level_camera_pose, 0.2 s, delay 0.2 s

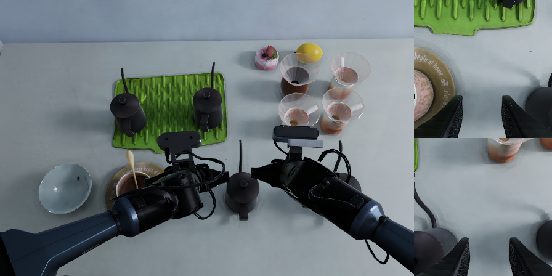R 141 710 271, 5 90 44, 100 -1 -9, 35. L -71 722 271, -4 88 47, 100 1 7, 36. Camera 862, -4 90 44, 100 4 0
R535677318505590544600499491035 L482680318496588547600501507036

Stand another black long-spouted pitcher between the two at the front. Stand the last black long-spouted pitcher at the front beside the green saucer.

R520678328507585553599499489036 L468679329494586551600501509036
